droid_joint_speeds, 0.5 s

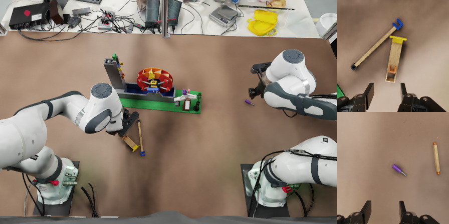R joints 27 -33 -17 -163 -21 136 17, 356 -474 200, 12 -7 -99, 13 -99 9, 47. L joints -12 -29 -52 -158 -32 135 86, 190 212 153, 1 0 -100, -85 53 -1, 48. Camera -186 -5 1092, 45 -1 -90, 1 -100 2

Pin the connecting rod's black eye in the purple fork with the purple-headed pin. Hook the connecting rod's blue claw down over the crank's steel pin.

[-0.01, 0.12, -0.16, 0.04, 0.07, 0.03, -0.15, 0.46, -0.01, 0.00, 0.00, 0.00, 0.00, 0.00, 0.00, 0.46]
